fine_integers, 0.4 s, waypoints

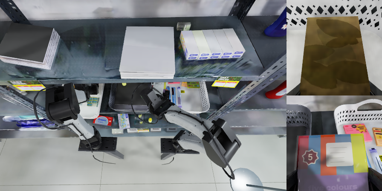R 283 -110 519, 84 -15 -52, -11 -99 10, 77. L 378 322 397, 73 0 -68, 1 -100 0, 52. Camera -125 -44 1241, 46 3 -89, 3 -100 -2
28295,-10988,51851,26200,-725,14627,7732,37762,32178,39686,-28756,-67,-12573,5182

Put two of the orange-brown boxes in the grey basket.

29393,-1631,51309,26875,-1250,14474,3591,37769,32181,39688,-28765,-51,-12547,1073
